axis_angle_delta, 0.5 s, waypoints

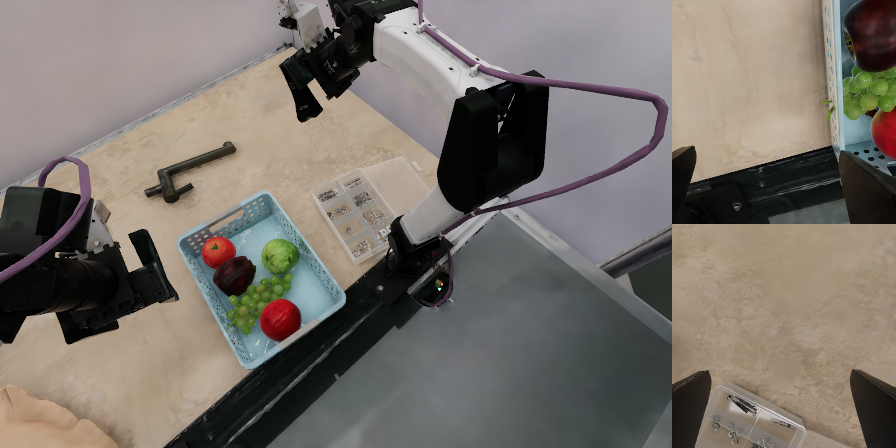R 332 -336 205, 65 23 -72, 26 -96 -6, 89. L 195 118 179, 31 -17 -94, -28 -96 8, 89. Camera -105 -5 689, 36 -32 -88, -66 -75 0

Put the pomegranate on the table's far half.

left position: -10.5 -15.8 -4.2; rotation: 0.54 0.34 0.77 13.1
